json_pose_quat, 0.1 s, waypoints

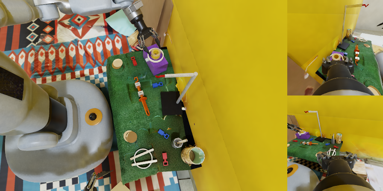R 311 -328 177, 81 20 -55, 26 -96 4, 102. L 583 252 116, 38 -72 -57, -88 -47 0, 69. Camera 422 -247 848, 7 34 -94, 98 -19 0
{"right": {"position": [0.311, -0.328, 0.177], "rotation": [0.048, -0.872, -0.126, -0.470], "gripper": 0.102}, "left": {"position": [0.583, 0.252, 0.116], "rotation": [0.239, 0.761, -0.456, 0.396], "gripper": 0.069}}

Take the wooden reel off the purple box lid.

{"left": {"position": [0.584, 0.252, 0.116], "rotation": [0.236, 0.764, -0.451, 0.397], "gripper": 0.043}}
